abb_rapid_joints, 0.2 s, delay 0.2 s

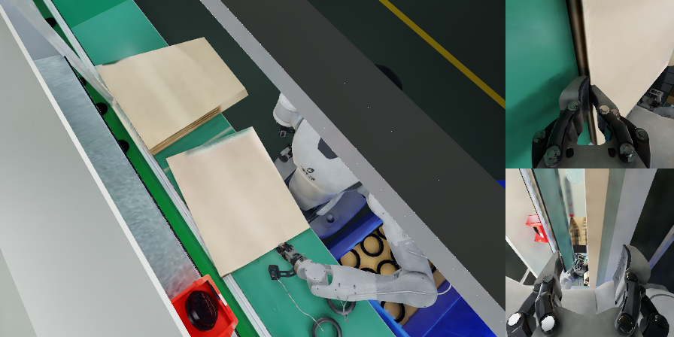R joints -162 -52 48 -114 -42 -40 -79, 67 -170 21, 100 -2 1, 1 1 -100, 71. L joints 23 -24 6 -108 -35 0 -41, 349 143 22, 5 -72 -70, -19 -69 70, 0. Camera 462 89 1239, -19 -24 -95, -78 63 0
T_ROB_R: MoveAbsJ [-161.5,-51.8,48.1,-113.7,-41.7,-39.9,-78.8], vmax, fine, tool0;
T_ROB_R: g_MoveTo 70.7;
T_ROB_L: MoveAbsJ [23.0,-23.8,5.5,-107.7,-34.8,0.2,-40.7], vmax, fine, tool0;
T_ROB_L: g_MoveTo 0.0;

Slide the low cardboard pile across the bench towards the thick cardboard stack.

T_ROB_R: g_MoveTo 70.0;
T_ROB_L: MoveAbsJ [23.9,-22.8,6.3,-113.7,-34.7,3.6,-37.9], vmax, fine, tool0;
